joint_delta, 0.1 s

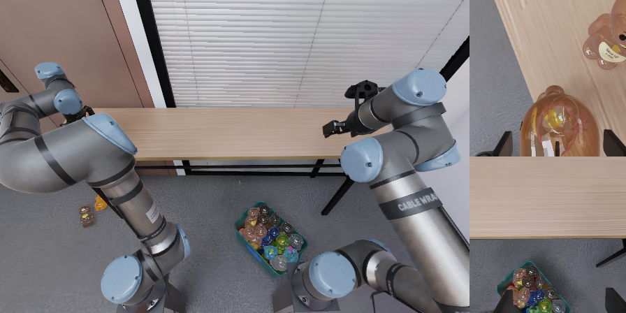R joints -72 -53 -111 -78 82 15, 371 -371 1072, 48 1 -88, 1 -100 0, 88. L joints -50 -110 -81 -71 94 -30, 581 648 887, 5 14 -99, 94 -35 0, 88. Camera -127 -4 1559, 64 -3 -77, -2 -100 2

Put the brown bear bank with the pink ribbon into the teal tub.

L500500500501500500460
